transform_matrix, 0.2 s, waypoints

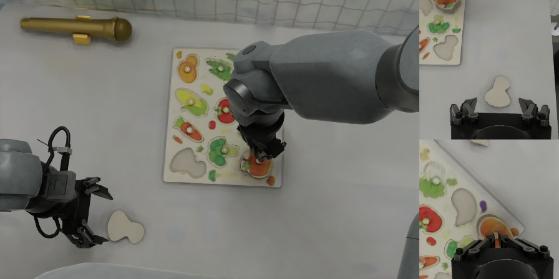R 413 -99 42, -10 -6 -99, -65 -75 11, 10. L 255 168 77, 1 -36 -93, -100 -7 2, 77. Camera 105 -37 1086, 31 4 -95, 12 -99 0
right matrix: 0.750 -0.653 -0.103 0.413 -0.660 -0.749 -0.059 -0.099 -0.038 0.112 -0.993 0.042; gripper: 0.010
left matrix: 0.077 -0.997 0.006 0.255 -0.929 -0.074 -0.364 0.168 0.363 0.022 -0.932 0.077; gripper: 0.077

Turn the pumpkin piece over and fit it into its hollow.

right matrix: 0.758 -0.645 -0.102 0.411 -0.652 -0.756 -0.066 -0.098 -0.035 0.117 -0.993 0.038; gripper: 0.000
left matrix: -0.052 -0.997 0.061 0.247 -0.959 0.033 -0.282 0.166 0.279 -0.073 -0.957 0.071; gripper: 0.076
